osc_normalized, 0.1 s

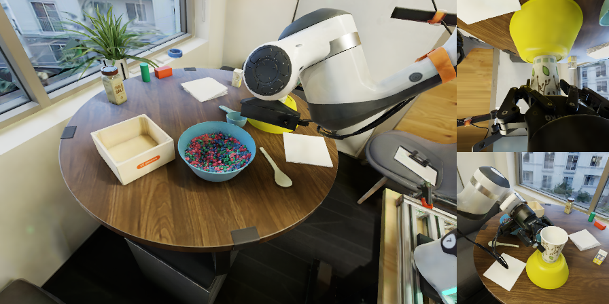R 577 -112 127, 16 -89 -42, 98 17 0, 79. Camera 423 491 396, 32 -66 -68, -86 -51 9

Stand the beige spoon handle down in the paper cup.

[-0.006, 0.026, -0.011, 0.000, 0.000, 0.000, -0.99]
